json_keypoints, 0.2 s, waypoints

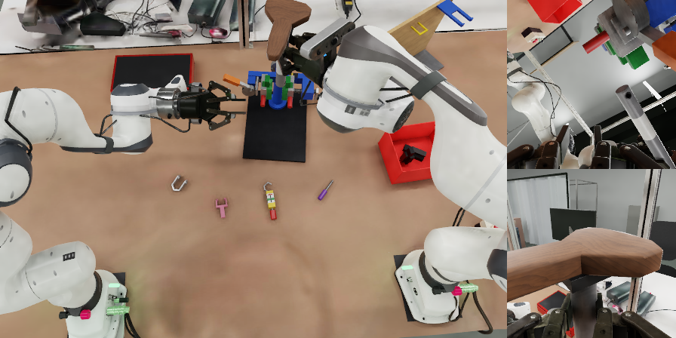R 472 -76 573, 80 56 -23, 58 -81 4, 28. L 420 30 385, -16 -98 12, 83 -7 55, 31. Camera -164 24 1267, 41 -2 -91, -6 -100 -1
{"right": {"points": [376.3, -143.2, 601.2, 458.0, -56.9, 572.0, 485.9, -96.0, 574.2]}, "left": {"points": [439.4, 147.9, 370.1, 441.0, 28.6, 398.7, 398.6, 32.2, 370.3]}}

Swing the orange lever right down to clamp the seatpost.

{"right": {"points": [404.3, -125.9, 590.4, 506.7, -70.2, 560.2, 514.8, -88.9, 560.1]}, "left": {"points": [463.4, 162.7, 387.5, 450.9, 43.0, 411.0, 418.2, 49.6, 373.0]}}
